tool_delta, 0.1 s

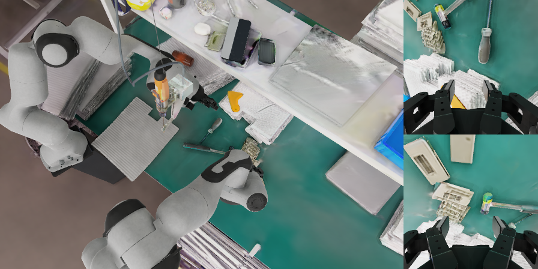R 183 1240 221, 1 86 51, -100 -1 4, 63. L 45 1215 491, 57 81 -16, -65 56 51, 43. Camera 1369, 0 96 28, 100 0 0

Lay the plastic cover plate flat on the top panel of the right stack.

R530499490502502503500 L508495527486508502499
